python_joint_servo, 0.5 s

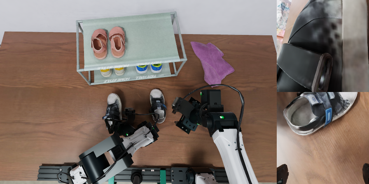R joints 2 77 55 -54 -19 -56, 264 -189 132, 23 32 -92, 86 -50 4, 88. L joints -59 122 65 -71 -56 -71, 246 121 50, 53 73 -43, 15 -58 -80, 68. Camera 150 6 848, 28 -1 -96, 2 -100 1
right.servo_j([0.036, 1.338, 0.965, -0.950, -0.333, -0.984])
right.gripper.move(0.088)
left.servo_j([-1.034, 2.129, 1.133, -1.244, -0.986, -1.245])
left.gripper.move(0.068)

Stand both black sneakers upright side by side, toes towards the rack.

right.servo_j([0.026, 1.335, 0.916, -0.912, -0.378, -0.936])
left.servo_j([-1.043, 2.224, 1.157, -1.262, -1.027, -1.288])
left.gripper.move(0.081)
